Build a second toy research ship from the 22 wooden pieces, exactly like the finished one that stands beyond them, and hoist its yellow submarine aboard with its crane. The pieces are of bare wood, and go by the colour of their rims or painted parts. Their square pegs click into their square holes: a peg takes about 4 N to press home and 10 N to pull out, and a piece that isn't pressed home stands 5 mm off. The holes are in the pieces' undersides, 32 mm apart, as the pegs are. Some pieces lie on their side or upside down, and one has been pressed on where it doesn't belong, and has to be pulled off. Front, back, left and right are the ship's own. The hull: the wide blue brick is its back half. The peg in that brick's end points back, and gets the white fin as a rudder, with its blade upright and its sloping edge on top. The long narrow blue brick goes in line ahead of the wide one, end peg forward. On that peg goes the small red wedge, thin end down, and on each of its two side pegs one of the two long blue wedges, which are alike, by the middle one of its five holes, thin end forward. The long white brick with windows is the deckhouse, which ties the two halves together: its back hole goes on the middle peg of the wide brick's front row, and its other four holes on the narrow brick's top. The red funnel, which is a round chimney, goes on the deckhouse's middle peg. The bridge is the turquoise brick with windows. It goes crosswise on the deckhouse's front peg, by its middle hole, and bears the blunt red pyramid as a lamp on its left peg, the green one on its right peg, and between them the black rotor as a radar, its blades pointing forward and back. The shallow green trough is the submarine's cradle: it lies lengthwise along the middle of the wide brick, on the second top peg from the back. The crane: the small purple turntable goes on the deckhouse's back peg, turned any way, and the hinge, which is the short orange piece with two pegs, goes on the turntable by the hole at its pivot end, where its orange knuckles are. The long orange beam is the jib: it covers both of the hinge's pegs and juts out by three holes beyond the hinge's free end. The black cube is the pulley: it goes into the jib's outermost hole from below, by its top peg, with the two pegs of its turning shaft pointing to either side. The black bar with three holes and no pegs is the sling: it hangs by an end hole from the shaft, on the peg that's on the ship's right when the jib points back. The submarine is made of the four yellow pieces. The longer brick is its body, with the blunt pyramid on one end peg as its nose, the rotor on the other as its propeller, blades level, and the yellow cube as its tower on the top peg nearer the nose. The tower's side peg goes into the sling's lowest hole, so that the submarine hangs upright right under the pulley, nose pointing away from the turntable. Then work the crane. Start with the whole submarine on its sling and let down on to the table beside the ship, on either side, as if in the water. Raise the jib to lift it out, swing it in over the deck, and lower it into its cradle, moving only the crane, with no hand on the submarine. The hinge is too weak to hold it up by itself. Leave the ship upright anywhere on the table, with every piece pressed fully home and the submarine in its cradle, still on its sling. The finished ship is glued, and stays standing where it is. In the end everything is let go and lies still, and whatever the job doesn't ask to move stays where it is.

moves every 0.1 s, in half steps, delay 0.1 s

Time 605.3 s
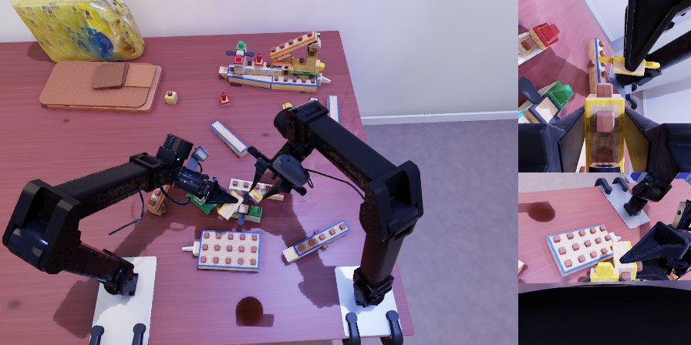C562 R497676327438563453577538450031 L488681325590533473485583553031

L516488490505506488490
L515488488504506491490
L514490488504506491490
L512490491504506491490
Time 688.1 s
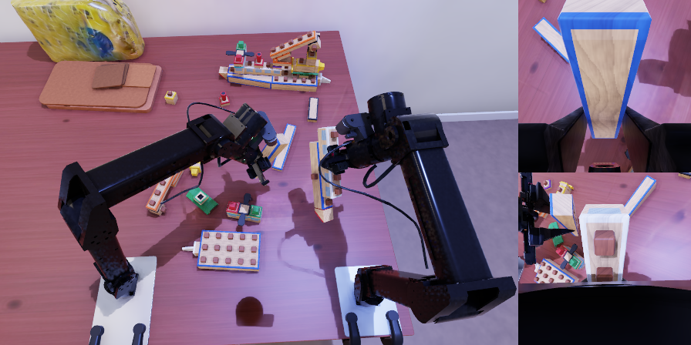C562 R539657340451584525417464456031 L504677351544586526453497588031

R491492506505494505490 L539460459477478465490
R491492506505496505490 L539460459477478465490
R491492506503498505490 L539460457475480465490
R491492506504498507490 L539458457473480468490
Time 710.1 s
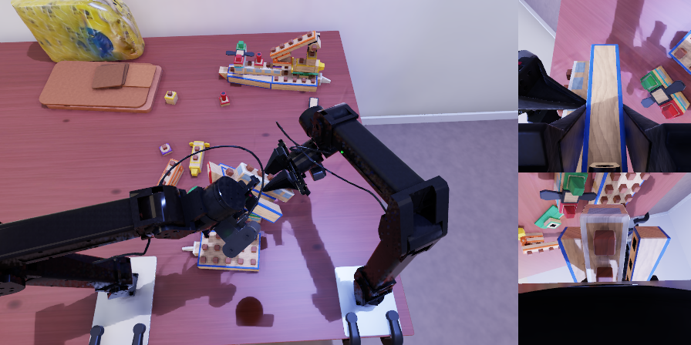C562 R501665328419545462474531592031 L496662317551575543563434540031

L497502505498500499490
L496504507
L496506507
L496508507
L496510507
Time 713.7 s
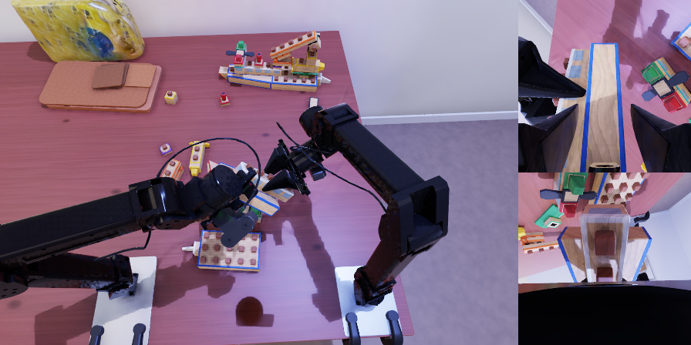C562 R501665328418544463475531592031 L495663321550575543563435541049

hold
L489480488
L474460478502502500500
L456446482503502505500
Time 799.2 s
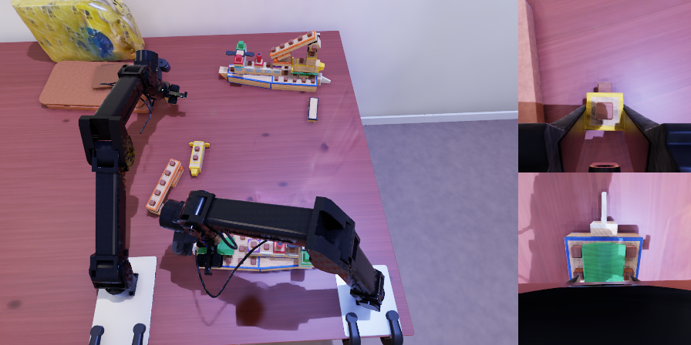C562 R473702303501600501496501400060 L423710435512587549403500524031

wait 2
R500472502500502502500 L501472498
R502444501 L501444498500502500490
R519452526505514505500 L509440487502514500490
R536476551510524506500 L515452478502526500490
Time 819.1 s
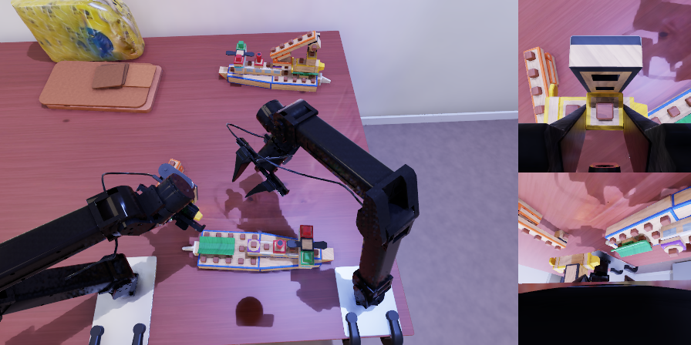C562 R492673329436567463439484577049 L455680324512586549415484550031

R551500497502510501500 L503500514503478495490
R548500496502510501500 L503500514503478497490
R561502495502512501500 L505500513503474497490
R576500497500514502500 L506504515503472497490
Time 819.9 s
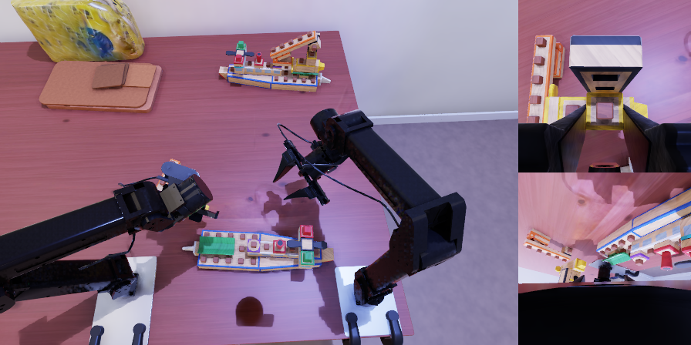C562 R516674329430567476454483587049 L458682328501585552404487523031

R552500493500508500500 L501502510502478500490
R549500492500508500500 L499504513502472500490
R560502491500510502500 L502508518504462499490
R543500491500508500500 L503510522503456497490
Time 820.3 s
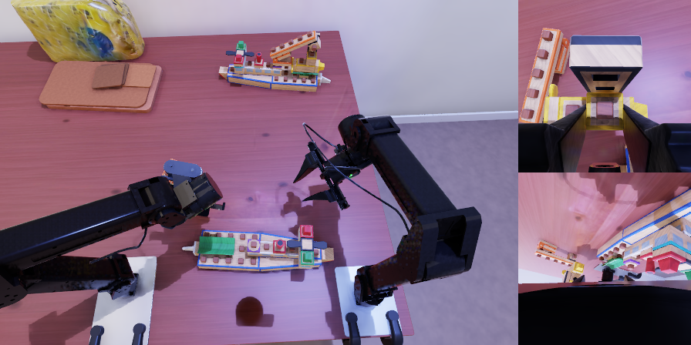C562 R527675329428567483462483591049 L459684330493585552401488505031

R515498492 L502510522503454497490
R500498494 L500510523503452497490
R500498494 L499510521504452499490
R499498494 L499510519504454499490
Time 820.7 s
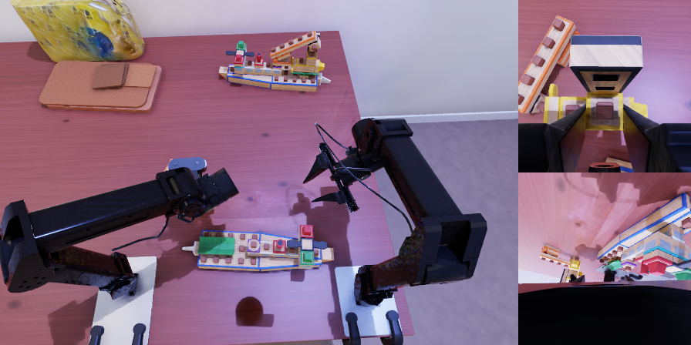C562 R529675328428567483463483591049 L461686334481585549403492477031

R499498494 L499510519504454499490
L497510519504452501490
L497510519502452501490
L494510518502454501490
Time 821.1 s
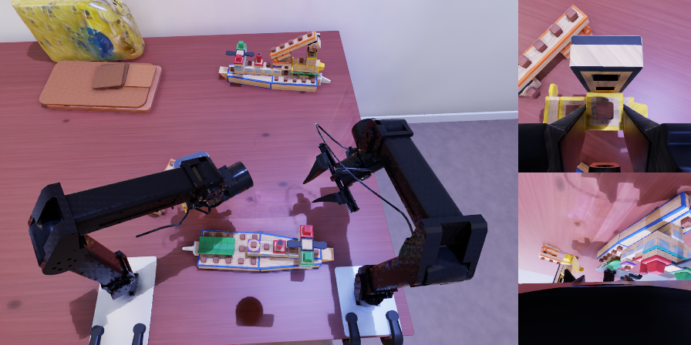C562 R529674328428567483463483591049 L463688338471585543413495450031

L494512516502454501490
L495512514500454502490
L497514513500454500490
L497514511498454500490
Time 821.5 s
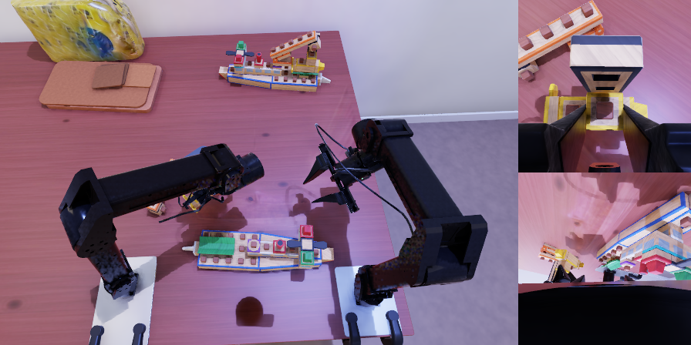C562 R529674328428567483462483591049 L465691342462586535431499428031

L496514507498454500490
L493516504499454502490
L490518501497454503490
L489520497497460503490
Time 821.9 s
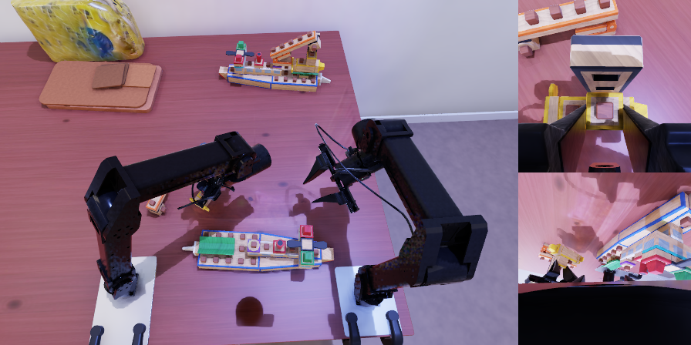C562 R529674328428567483462483591049 L467694345456587524454502411031

L488520493497464503490
L487522491495478505490
L488522493495490505490
L488520493496498507490
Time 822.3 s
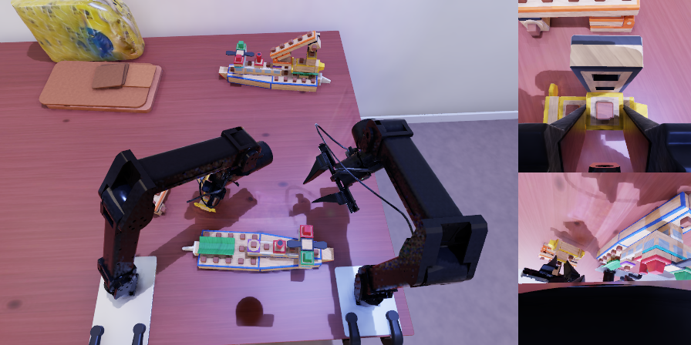C562 R529674328428567483462483591049 L467697345455587518468503405031

L488514493496498507490
L487514491494498508490
L487516491494500508490
L487520491494500508490
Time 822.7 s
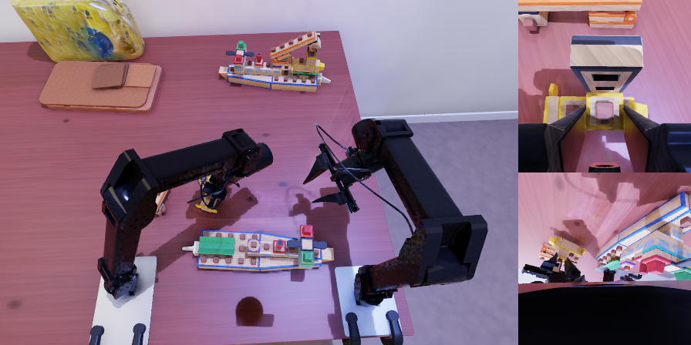C562 R529674328428567483462483591049 L467699345455587518469503405031

L487520491496500507490
L487514491496500507490
L487508491496500507490
L487504491494500508490
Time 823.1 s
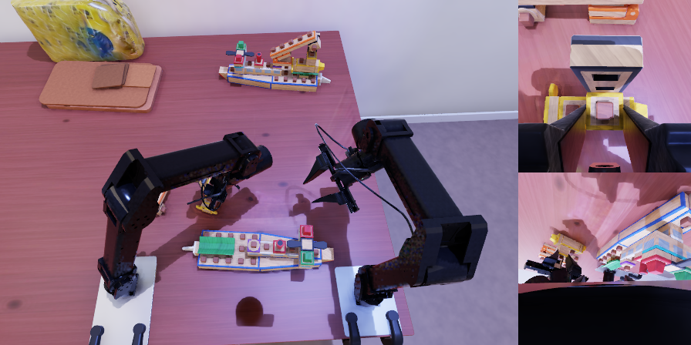C562 R529674328428567483462483591049 L467702345455587518469503405031

L487504491494500508490
L487504491494500508490
L487504491494500508490
L488502493496500507490
L492500494
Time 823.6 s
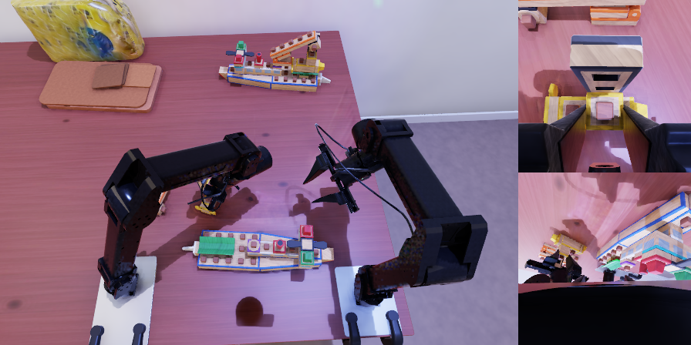C562 R529674328428567483462483591049 L466702345453587517469501405031

L495500497
hold
hold
hold
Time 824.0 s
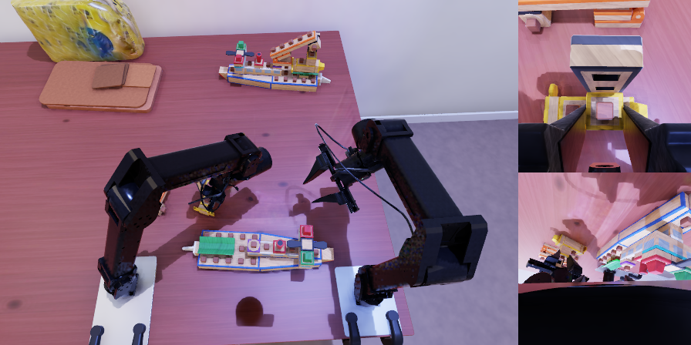C562 R529674328428567483462483591049 L465702344452586516469500405031

L500500500500500500520
L500500500500500500520
L500500500500500500516
hold
hold
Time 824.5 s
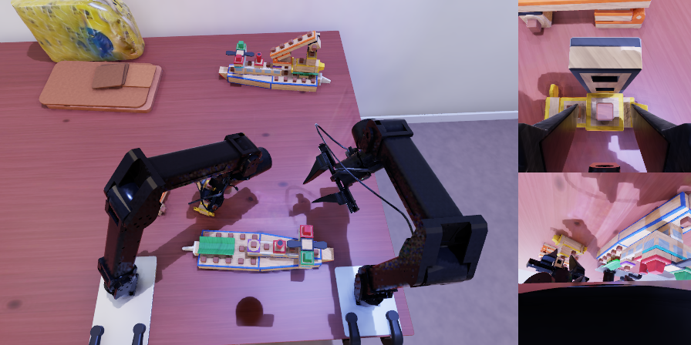C562 R529674328428567483462483591049 L465702344452586515469500405049

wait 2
L514476497
L527454491
L530440488495508497500
L525440485489516499500
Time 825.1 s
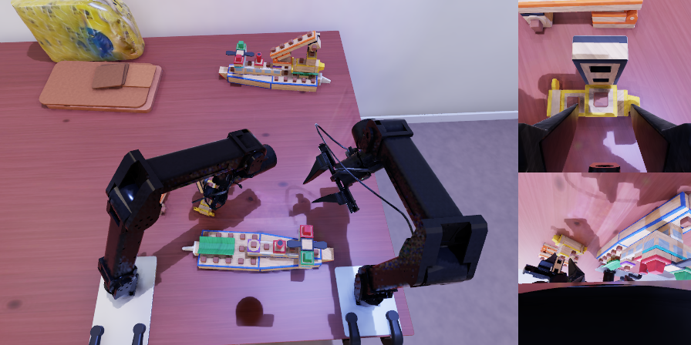C562 R529674328428567483462483591049 L469695344453586517467501406049

L512446491483526496500
L503452495480534493500
L488454503479538491500
L482454509479540489500
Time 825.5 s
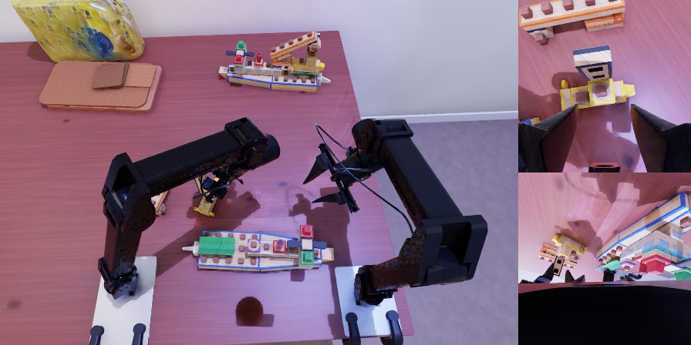C562 R529674328428567483462483591049 L470686344459590516450493414049

L478456512479542489512
L476460512481542488512
L473468515481542488507
L469476518481542488500
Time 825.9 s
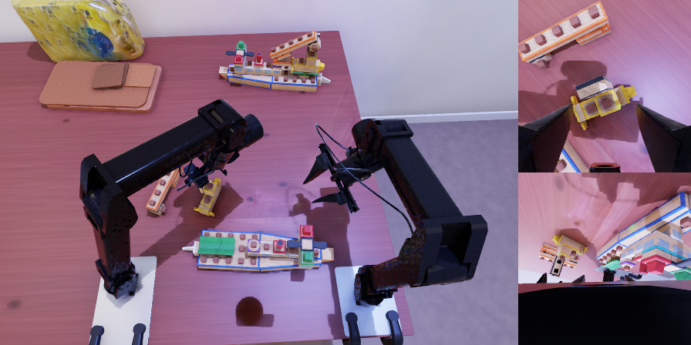C562 R529674328428567483462483591049 L465678346468594513431486429061

L466486521481542488500
L466490521481544488500
L465494523483544488500
L463498526483544488500
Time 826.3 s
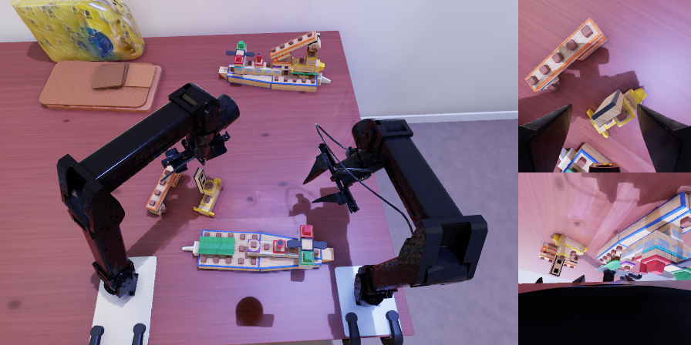C562 R529674328428567483462483591049 L457676350476597506415482450061

L461498526483544488500
L463498526483544488500
L465502525484544485500
L467506525482544486500
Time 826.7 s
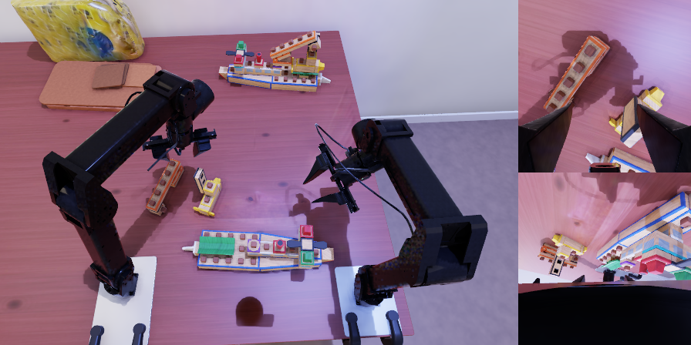C562 R529674328428567483462483591049 L448677354483599499405484475061

L471514526482542486500
L475520523482542486500
L478528520484542485500
L480534519484544485500
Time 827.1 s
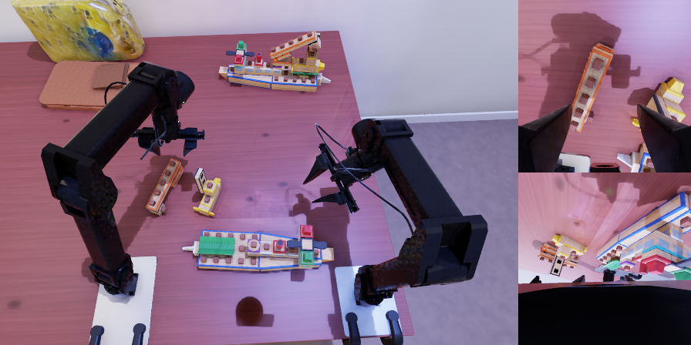C562 R529674328428567483462483591049 L441680358488599489401488501061

L484536518486540487500
L488534517489534488500
L493526514491528488500
L501516510496518491500
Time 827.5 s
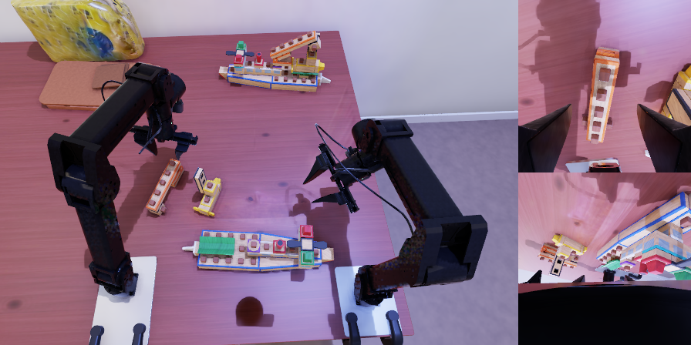C562 R529674328428567483462483591049 L436687360490598481403495522061

L504514507498510492500
L506514507500508492500
L505518505500506492500
L505518505500506494500
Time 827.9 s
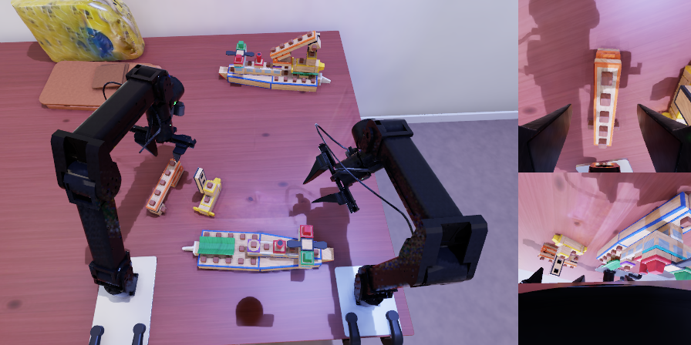C562 R529674328428567483462483591049 L436689360491597479404497528062

L505518505500506494500
L505518505499506494500
L505514505500506494500
L505508505500502494500
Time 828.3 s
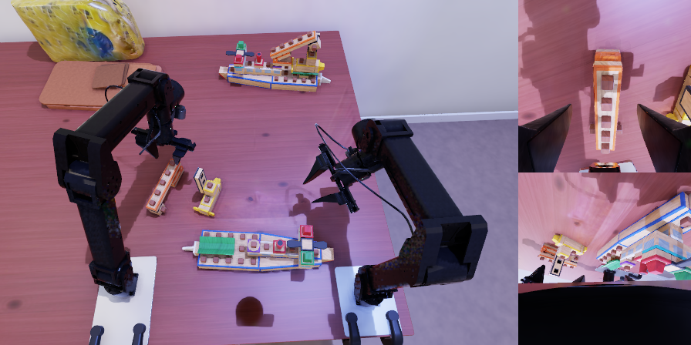C562 R529674328428567483462483591049 L435692360490597478405498531062

L508502506502500493500
L508500506502500493500
L508500506503500495500
L508500506
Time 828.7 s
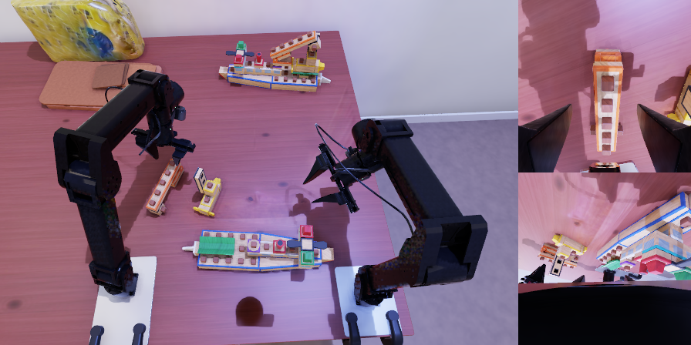C562 R529674328428567483462483591049 L435693360491597478405499531062

L507500504
L505500503
hold
hold
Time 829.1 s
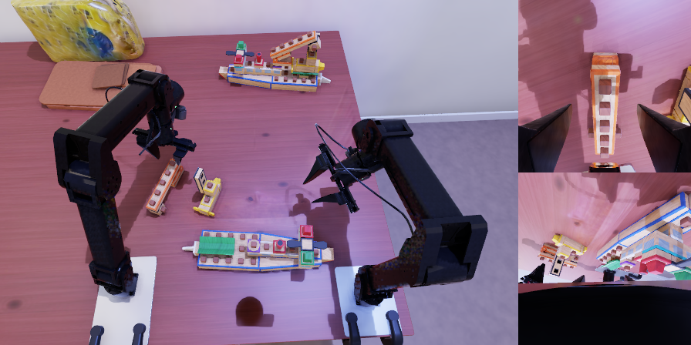C562 R529674328428567483462483591049 L436693360493597479405500531062

hold
L500516498
L499530494
L499528494
L501522496
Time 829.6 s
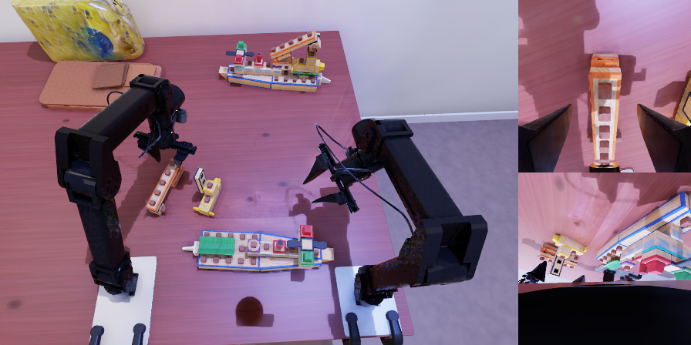C562 R529674328428567483462483591049 L436697359493597478405500531062

L501520498
L499518496
L500516498
L500512498
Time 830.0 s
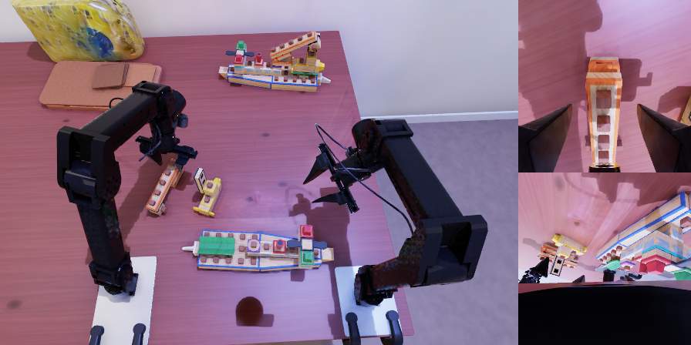C562 R529674328428567483462483591049 L436700359493597479405500531062

L500512498
L499514496
L499512496
L500506498
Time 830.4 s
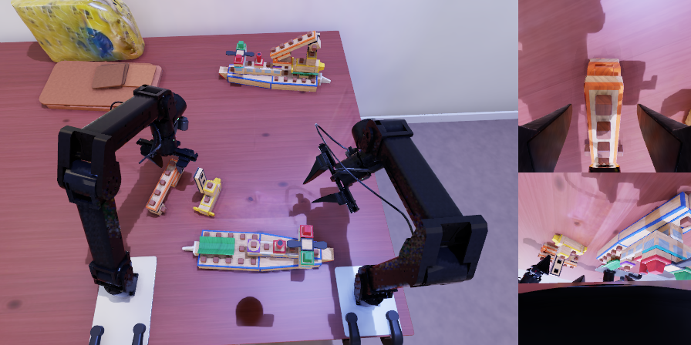C562 R529674328428567483462483591049 L436703358493598479405500531062

hold
L500502498500500500460
L500500498500500500460
L500500498500500500460
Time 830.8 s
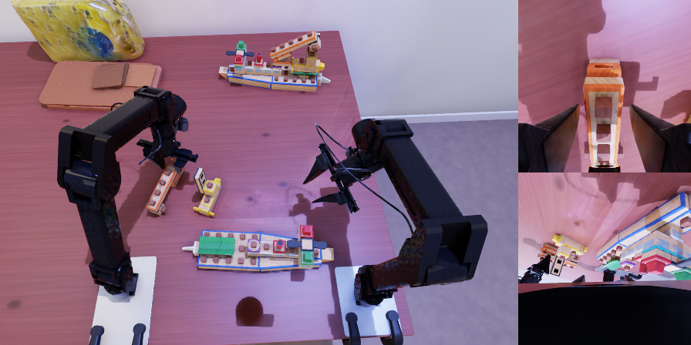C562 R529674328428567483462483591049 L436703358493598479405500531031

L500500500500500500470
L500500498500500500470
L500500498500500500470
hold
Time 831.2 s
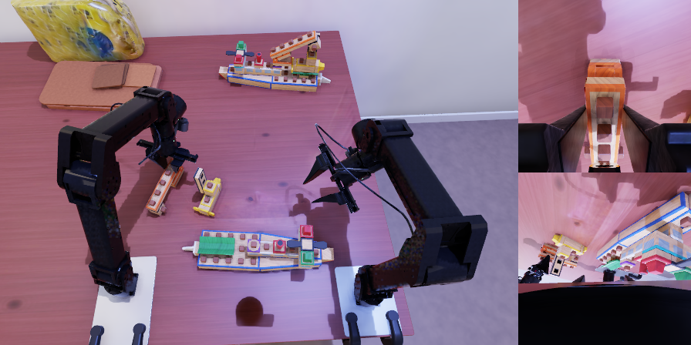C562 R529674328428567483462483591049 L436703358493598479405500531031

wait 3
L499506502494500501490
L499514504488500503490
L501522504490500502490
L501530504
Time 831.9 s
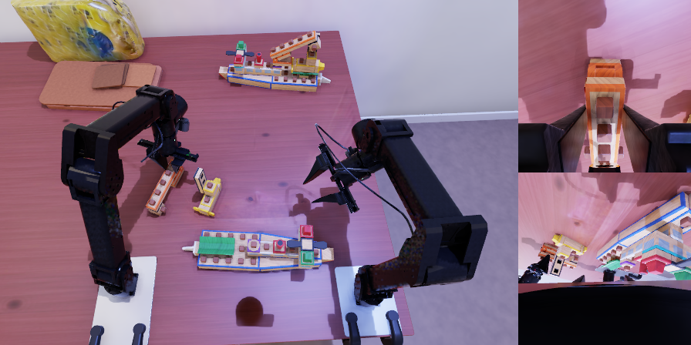C562 R529674328428567483462483591049 L436704358492596475405500531031

L501534504
L501536506
L501532506
L501530506
